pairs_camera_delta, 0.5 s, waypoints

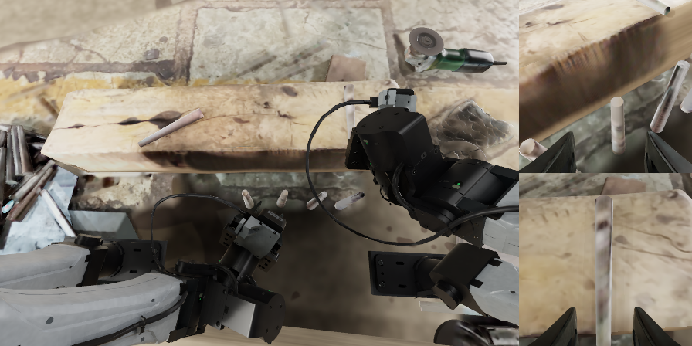R 204 -78 485, 5 -52 85, 100 3 -4, 36. L 17 80 483, 46 -63 63, 86 50 -11, 46. Camera 533, -2 -27 -96

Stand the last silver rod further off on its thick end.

R: position x=+0 y=+0 z=+0 grip=+1 | L: position x=-35 y=-58 z=-13 rotation rx=-6.0 ry=-1.4 rz=+12.7 grip=-1
